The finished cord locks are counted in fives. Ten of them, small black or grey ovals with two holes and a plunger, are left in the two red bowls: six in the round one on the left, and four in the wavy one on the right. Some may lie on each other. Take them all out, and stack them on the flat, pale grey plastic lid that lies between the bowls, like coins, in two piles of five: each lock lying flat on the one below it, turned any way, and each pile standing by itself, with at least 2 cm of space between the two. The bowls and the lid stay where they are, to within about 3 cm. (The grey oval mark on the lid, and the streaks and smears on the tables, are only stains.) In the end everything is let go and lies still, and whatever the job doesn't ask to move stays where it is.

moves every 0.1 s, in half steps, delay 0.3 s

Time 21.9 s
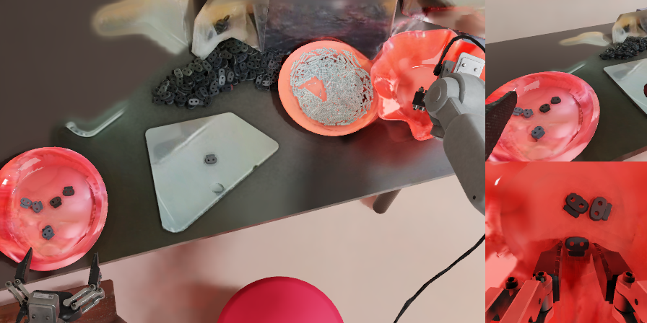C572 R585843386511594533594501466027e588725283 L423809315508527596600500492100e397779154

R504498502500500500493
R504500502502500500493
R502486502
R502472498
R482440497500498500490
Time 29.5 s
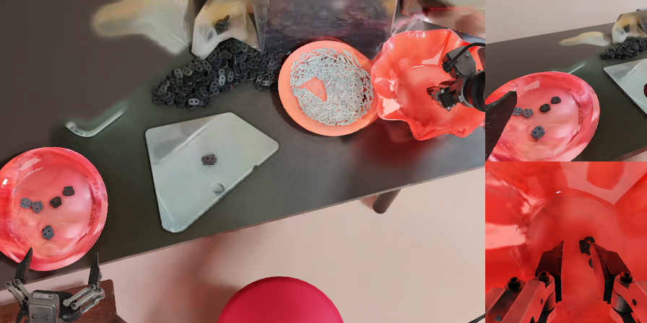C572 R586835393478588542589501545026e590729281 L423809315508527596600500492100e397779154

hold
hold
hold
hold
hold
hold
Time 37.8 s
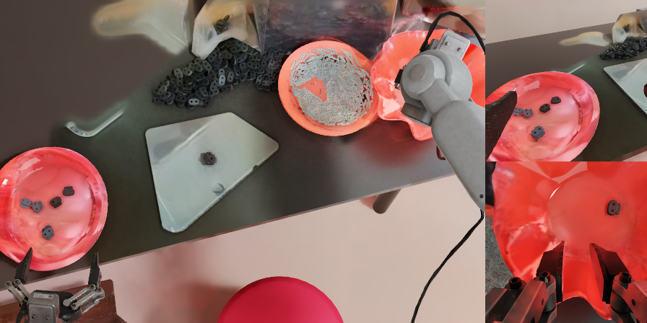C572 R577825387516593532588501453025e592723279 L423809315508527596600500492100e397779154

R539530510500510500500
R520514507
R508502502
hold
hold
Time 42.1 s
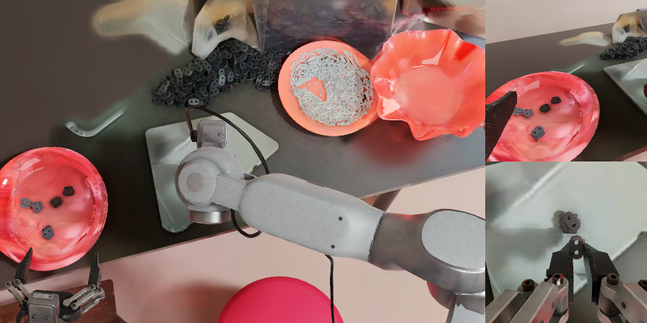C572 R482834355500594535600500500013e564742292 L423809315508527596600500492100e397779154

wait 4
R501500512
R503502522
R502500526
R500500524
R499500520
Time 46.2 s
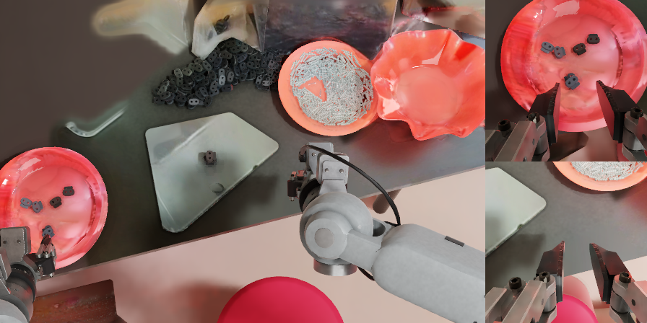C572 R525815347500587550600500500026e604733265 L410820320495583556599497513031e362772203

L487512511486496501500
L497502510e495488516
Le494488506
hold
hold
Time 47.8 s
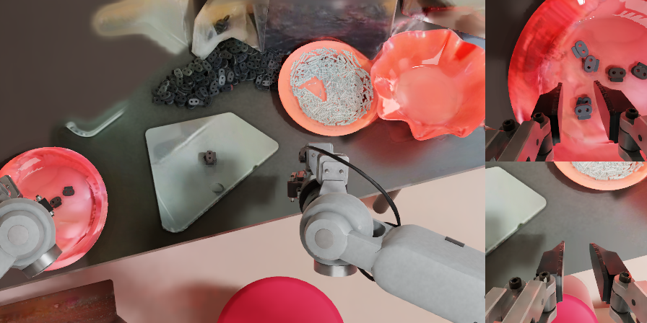C572 R525816346500587550600500500026e604733265 L402829331478594527576499565026e362762241

L484520531500464502500
L485518519500474502500
L494514506498486500500e507484520
L498504504e501486512
L498498504
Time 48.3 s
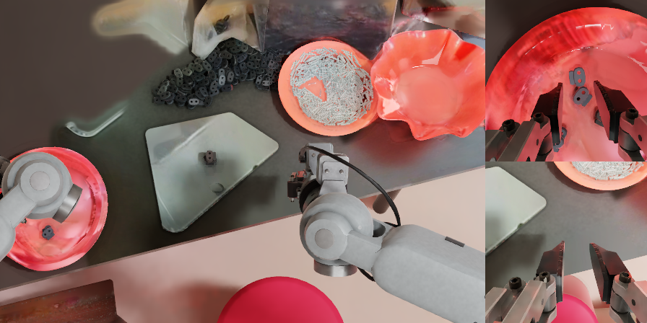C572 R525816346500587550600500500026e604733265 L399833339470594517548500588026e366752257

hold
hold
L498504502
L496510504502502502500
L496510504
L498514500e497472512
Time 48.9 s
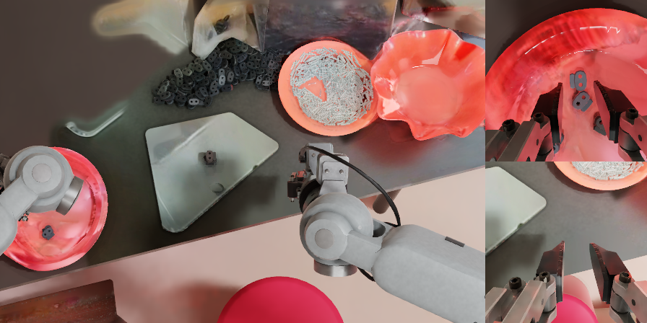C572 R525816346500587550600500500026e604733265 L398835340469594514542500591026e367750259

L498514502e497466514
L488506503
L490510501
L496514500
L498512498e499480508
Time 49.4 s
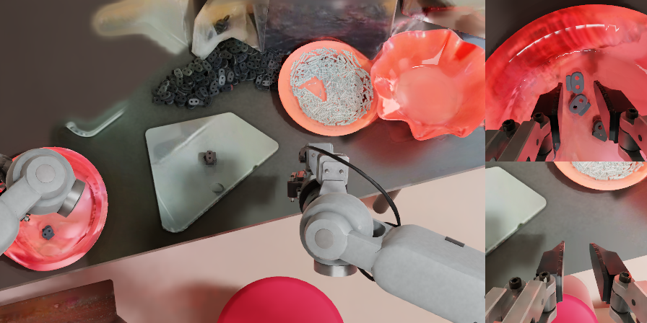C572 R525816346500587550600500500026e604733265 L398838341469594515543500590026e367747261

L500512496e499476510
L496506502
L498508500
L502508500
L502508498
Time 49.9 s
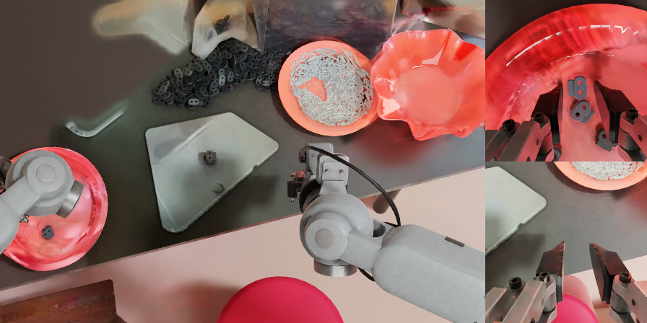C572 R525816346500587550600500500026e604733265 L396840341469594515543500590026e367744262

L502510498e502488506
L502510498e501486508
L500500500
L500500500
hold
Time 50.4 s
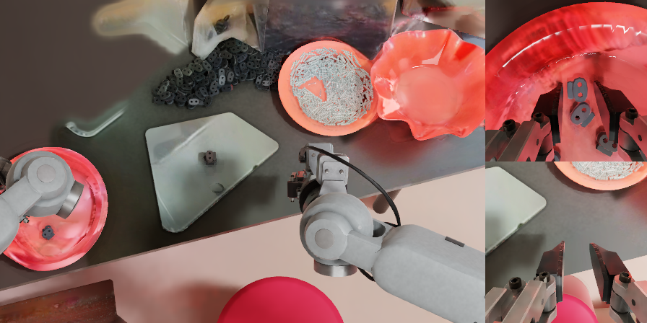C572 R525816346500587550600500500026e604733265 L396842341469594515543500590026e367743263

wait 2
L504502496
L504500494
L504500494498502498483
L502500496500502498483
L498500498500500500488
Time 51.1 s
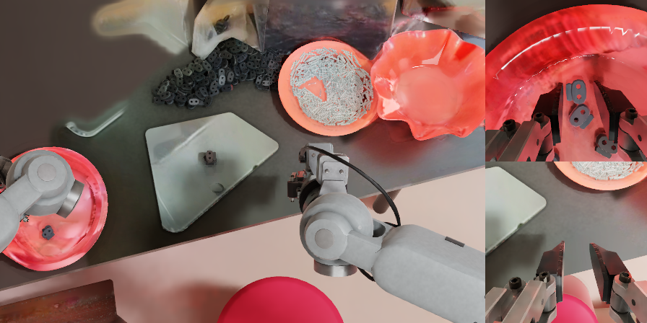C572 R525816346500587550600500500026e604733265 L396842341469594515543500590026e367742263

hold
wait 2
L500486500500500500505
L500472500
L525452512502510500500
L553440521502522500500
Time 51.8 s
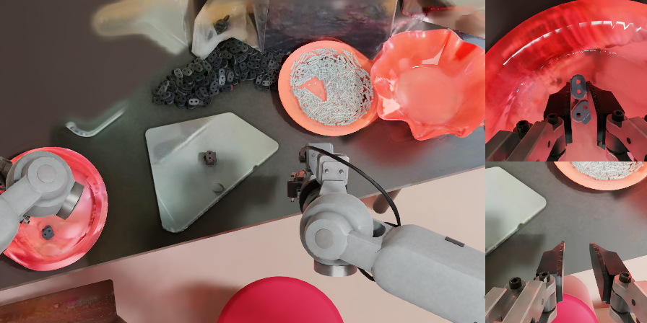C572 R525816346500587550600500500026e604733265 L397842340469594515544500590013e367741263

L596440532502534498500
L622446540502542498500
L636464543500544500500
L634480540500542500500
L632506540502542500500
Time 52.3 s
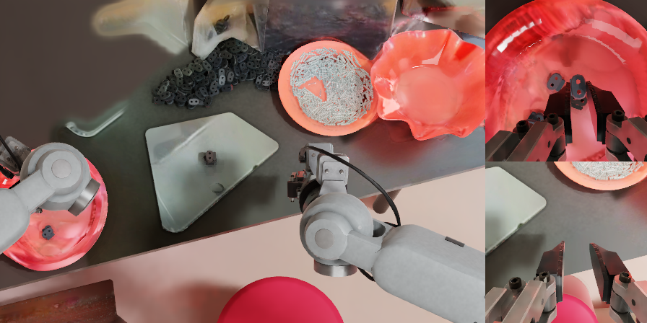C572 R525816346500587550600500500026e604733265 L410830344473594520559500580013e370738267

L626522540502542500500
L618540533500540502500
L606550531500538502500
L585548523498530500500
L567542520498524500500
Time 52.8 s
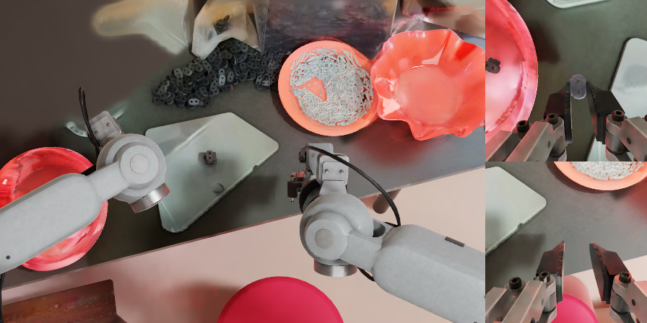C572 R525816346500587550600500500026e604733265 L445829355483594530586499551013e386739280

L545528519500514502500
L533522510500508502500
L516512507
L502506502
hold
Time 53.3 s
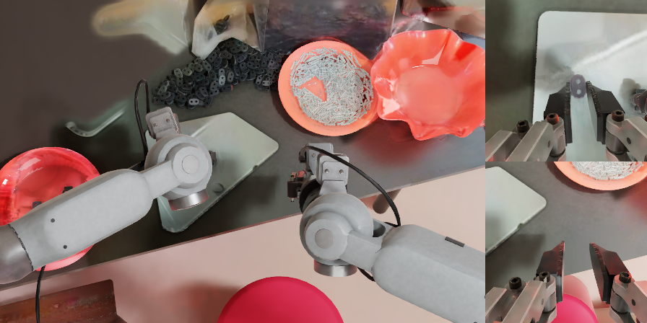C572 R525816346500587550600500500026e604733265 L464839361490594532595500530013e400743286

hold
hold
L500506500
L500514500
L500514498
L500510498
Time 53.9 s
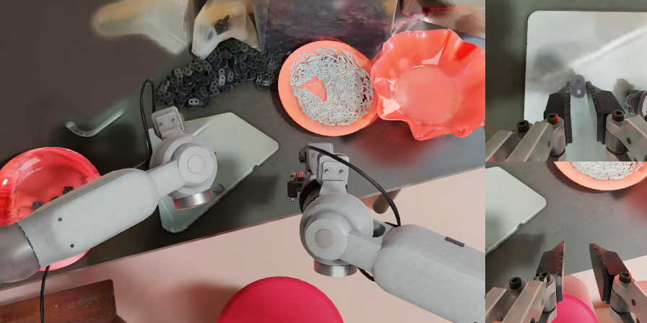C572 R525816346500587550600500500026e604733265 L465840361490594533596500529013e402744287

L500504500500500500514
L500502500500500500513
L502500500500500500509
hold
hold
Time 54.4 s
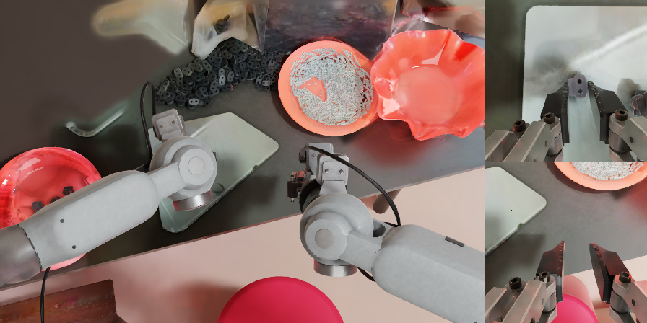C572 R525816346500587550600500500026e604733265 L465843361490594533596500529020e402744287

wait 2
L500486500
L500472500
L476454493
L447446485502498498500
L412446472502496498500
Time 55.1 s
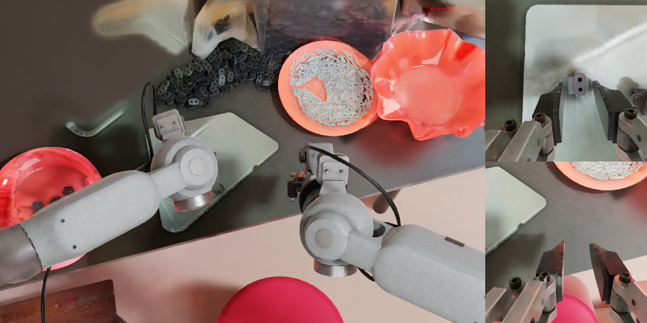C572 R525816346500587550600500500026e604733265 L466841361490594532596501528025e400744286

L396448461500496498500
L384456457
L384462457500498500500
L383482453500496500500
L381496452
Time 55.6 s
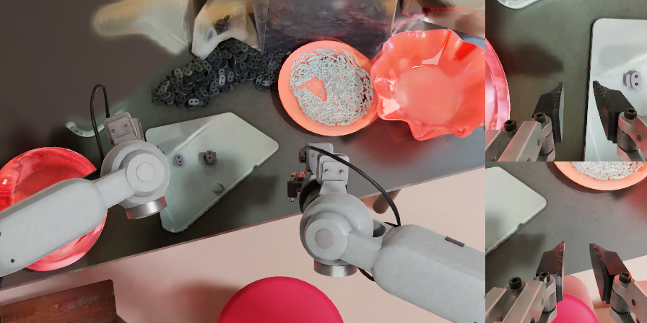C572 R525816346500587550600500500026e604733265 L446830354489594532595500531025e383737278

L387518455500498500500
L396530457
L418536461498496500500e458514437
L432534470e469516448
L457524481
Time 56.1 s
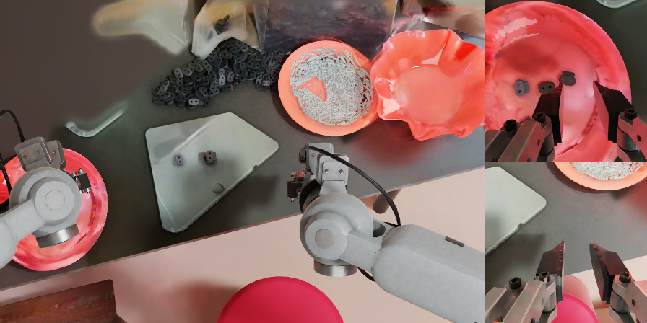C572 R525816346500587550600500500026e604733265 L416828344489594533594500533025e362732260

L465518486
L482508493
L492504494
hold
hold
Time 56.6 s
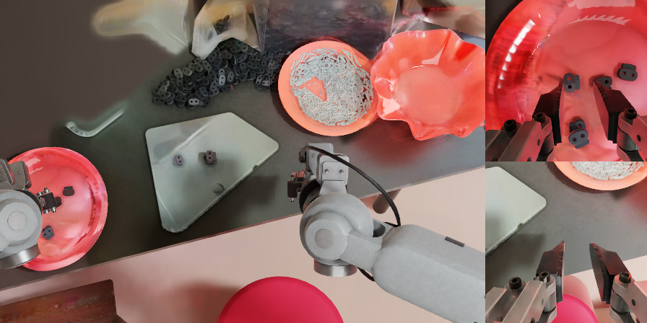C572 R525816346500587550600500500026e604733265 L403835338488594532594500535025e355734250

L496516506
L491532509500502500500
L494534506
L496528500
L500514500500500500484
L500506500500500500484
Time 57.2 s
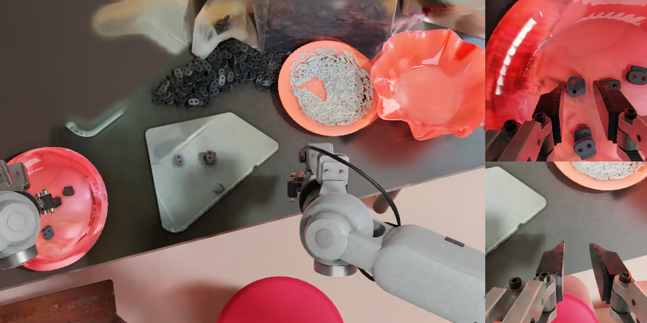C572 R525816346500587550600500500026e604733265 L402839339489594532594500534025e356735250

L502500502500500500489
hold
hold
hold
L500486500500500500505
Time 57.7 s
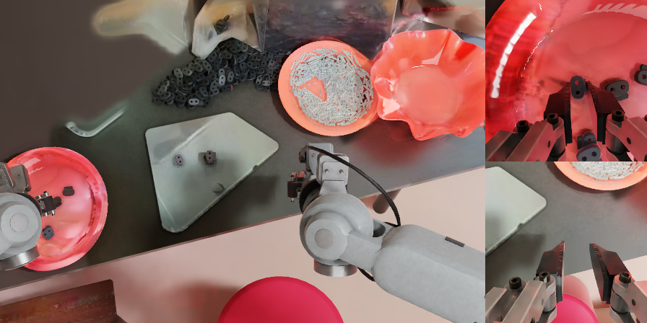C572 R525816346500587550600500500026e604733265 L402842339488594532594500534013e356736250

L500472500
L525452510502506500500
L547440515502510500500
L589438526502518498500
L614442533502522498500e537512552
L630462534502522500500e550524563
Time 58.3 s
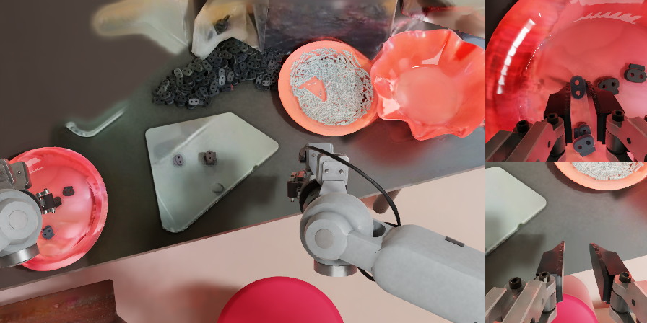C572 R525816346500587550600500500026e604733265 L404836339488594532595501532013e357735252

L632482534500522498500
L628510530500522498500
L620522534500520500500
L611538527500520500500
L599544526500518500500
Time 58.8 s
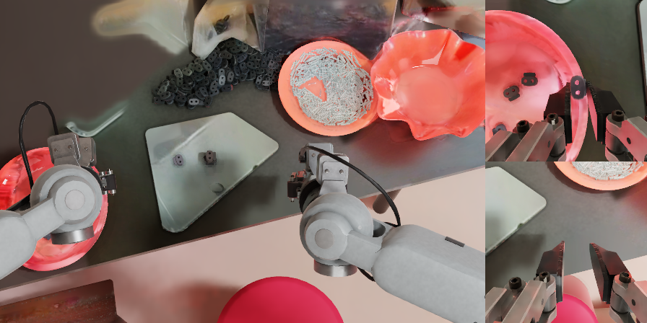C572 R525816346500587550600500500026e604733265 L434827347495594534599500513013e368737265

L575546519498514502500
L563538518500512502500
L541528513500508500500
L530520506
L512510505
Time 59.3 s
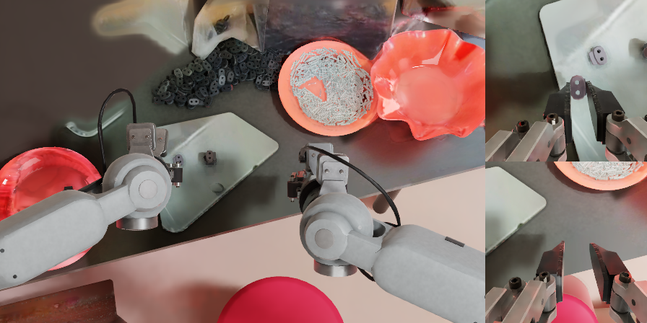C572 R525816346500587550600500500026e604733265 L460835354501594535600500497013e385743278

L506504502
hold
hold
hold
hold
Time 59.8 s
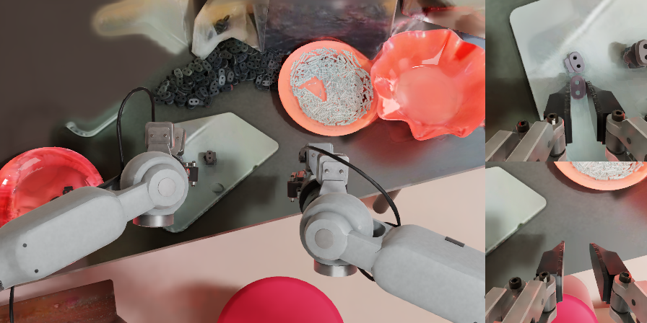C572 R525816346500587550600500500026e604733265 L465839355502594534600500495013e390745281

L501502510
L503502520
L500502524
L500500524
L501500520e511482513
L501502516e511478513
L497502510
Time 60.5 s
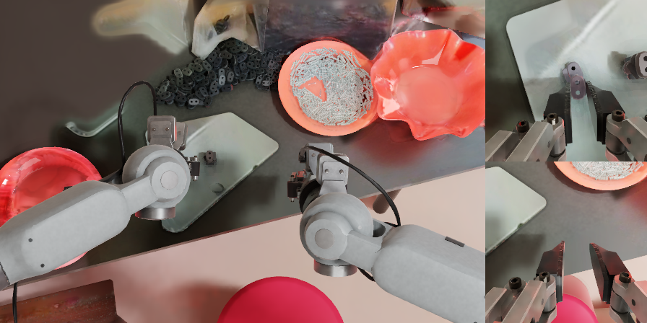C572 R525816346500587550600500500026e604733265 L466840358502594534600500494013e392745282

L496504504
hold
hold
hold
hold
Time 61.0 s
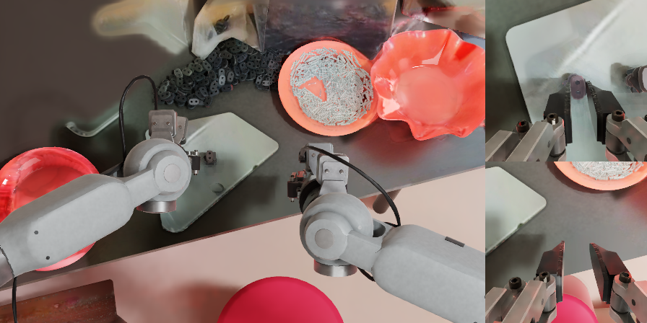C572 R525816346500587550600500500026e604733265 L466840361502594534600500494013e394743283

L500500502500500500516
L500500502500500500516
L500500500500500500512
hold
hold
hold
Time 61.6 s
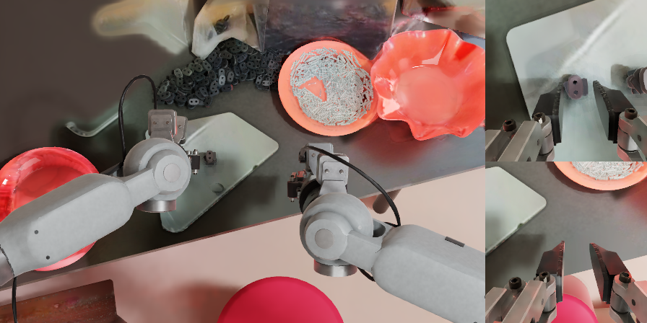C572 R525816346500587550600500500026e604733265 L466841361502594534600500495027e394743284

hold
L500486500
L500472500
L477456489500488500500
L451450475500478500500e457472485
L423454455502468500500e436478468
L404458440502460500500
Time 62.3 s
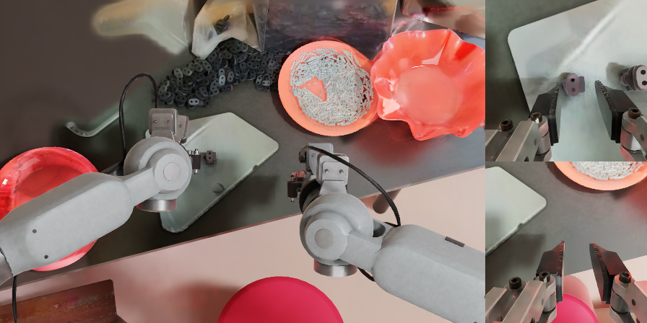C572 R525816346500587550600500500026e604732265 L465837360501594534600500496028e392741283

L396470427500458498500
L398476427500460498500
L396490425498460498500
L396498427498458498500
L402512432498460500500
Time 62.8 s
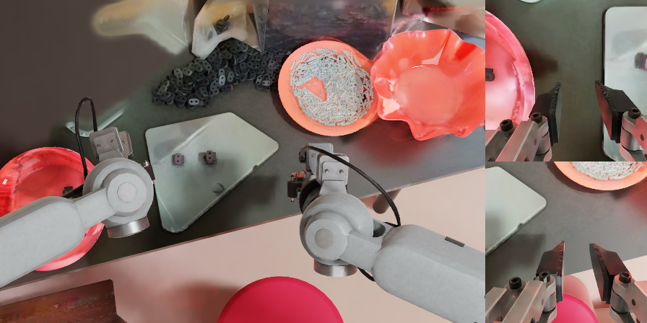C572 R525816346500587550600500500026e604732265 L445828349491594534597500526028e378737275

L412522438500464500500
L429528449500472500500
L439528456498476500500e476486470
L458522469498484500500e483480483
L465514480500492502500
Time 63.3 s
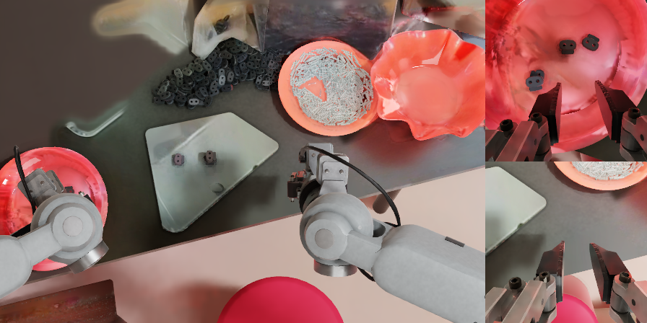C572 R525816346500587550600500500026e604732265 L417829331479594528579499561028e362737259

L483506489
L492502496
hold
hold
L494516506
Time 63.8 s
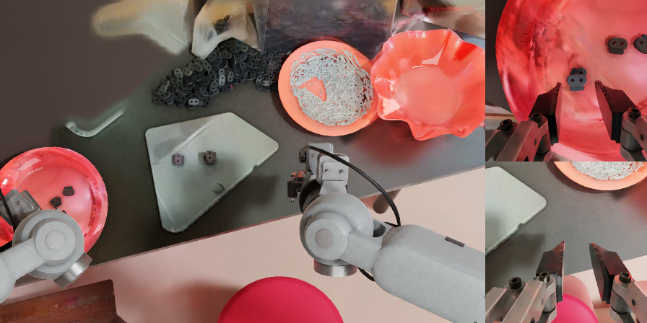C572 R525816346500587550600500500026e604732265 L409833325476594525573500569028e359735255

L489534509500498498500
L492536503
L496530500
L500516500500500500485
L498506500500500500485
L500500500500500500489
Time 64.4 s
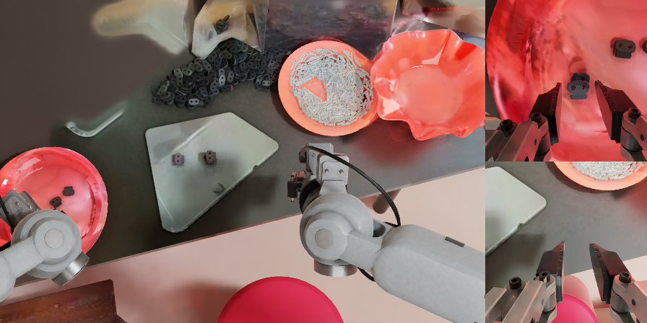C572 R525816346500587550600500500026e604732265 L408838326477594525572499569028e359736255

L498500500500500500494
L498500500500500500494
L498500500500500500494
L498486500500500500504
L500472500
L523454513500508500500e503472514
L547446525500516500500e512468527
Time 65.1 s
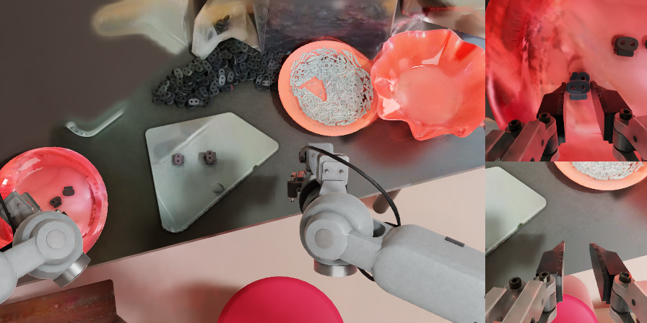C572 R525816346500587550600500500026e604732265 L408839326477594525572499569021e360736255

L581446543502528500500
L605454551500534498500
L617472557498534498500
L614486563500532500500
L614508559500534500500
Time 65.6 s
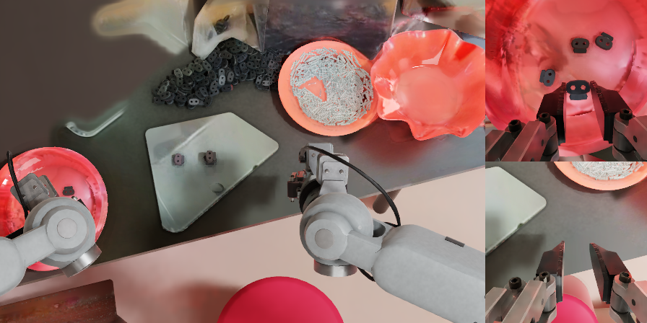C572 R525816346500587550600500500026e604732265 L419829332481594528582500558021e363732261

L613522557500534500500
L599532552498530502500
L589538546498528502500
L570534538498522500500
L558530530498518500500
